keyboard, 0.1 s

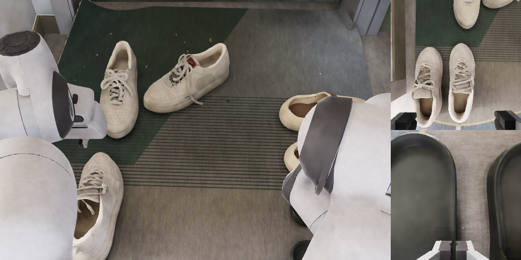R 343 1078 430, -1 100 1, 7 -1 100, 4. L -271 819 533, 0 100 0, 100 0 0, 76. Camera 1133, 0 82 57, 100 0 0

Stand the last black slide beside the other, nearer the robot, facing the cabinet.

R> z26 L> z2
